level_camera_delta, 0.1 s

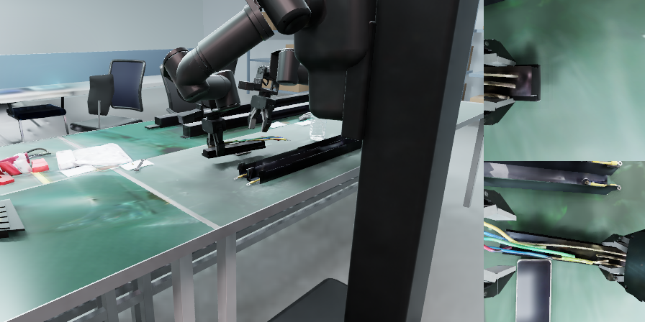R 62 348 1440, -19 97 -17, -67 0 74, 61. L -93 407 1337, 7 100 4, -56 0 83, 42. Camera 457, 0 32 95, 100 0 0

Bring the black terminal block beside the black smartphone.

R499508499500500500501 L508501500501488500458
